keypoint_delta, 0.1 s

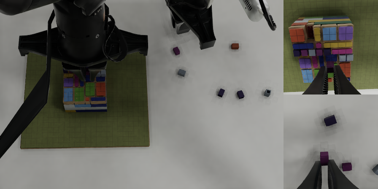R 93 643 415, -1 100 0, 31 0 -95, 6. L -52 603 308, 0 100 -2, 100 0 3, 6. Camera 680, 4 91 41, 100 -4 0

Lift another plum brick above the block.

R498493500502500496498500504 L501500501493500498503500499
